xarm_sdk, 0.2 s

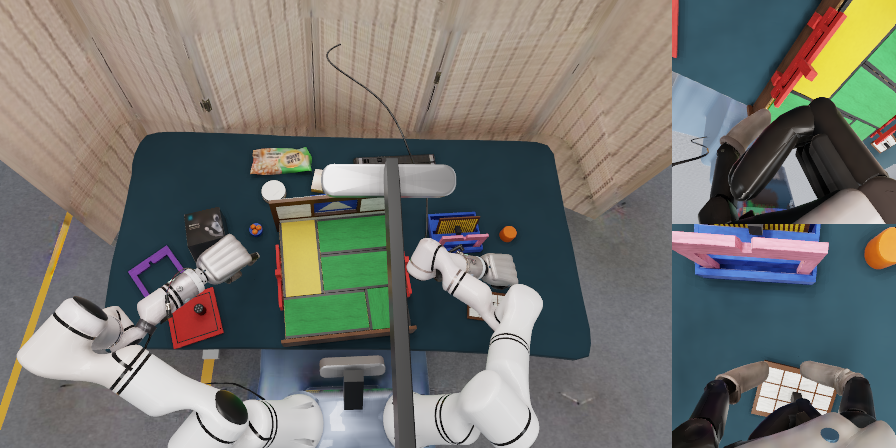R 360 -389 112, 17 -2 -98, 9 -100 3, 27, tips 14 95 119, 4 121 150, -8 77 94, -25 82 77, -43 75 77. L 341 246 232, -10 -36 -93, 61 -76 23, 24, tips 18 95 116, 44 117 141, 34 76 79, 51 74 70, 61 80 51. Camera 15 45 1238, 40 -2 -92, -3 -100 1
right.set_servo_cartesian([360.1, -389.1, 112.1, 178.1, -9.9, 5.6])
right.set_gripper_position(221)
right.move_thumb(13.9, 94.7, 119.0)
right.move_index(4.4, 121.4, 150.4)
right.move_middle(-8.0, 77.4, 94.1)
right.move_ring(-24.7, 81.6, 77.5)
right.move_little(-43.2, 75.5, 77.2)
left.set_servo_cartesian([340.6, 245.6, 232.0, 165.9, 17.2, 34.8])
left.set_gripper_position(206)
left.move_thumb(18.4, 95.3, 116.0)
left.move_index(44.2, 116.8, 141.1)
left.move_middle(34.3, 75.6, 78.8)
left.move_ring(51.0, 74.4, 69.8)
left.move_little(60.8, 80.4, 51.0)

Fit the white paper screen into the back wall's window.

right.set_servo_cartesian([305.4, -406.1, 84.6, 177.2, -19.3, -2.8])
right.set_gripper_position(281)
right.move_thumb(14.0, 95.0, 118.3)
left.set_servo_cartesian([340.8, 245.6, 232.1, 165.9, 17.3, 34.9])
left.set_gripper_position(262)
left.move_thumb(18.0, 95.6, 115.2)
left.move_index(44.2, 116.7, 141.1)
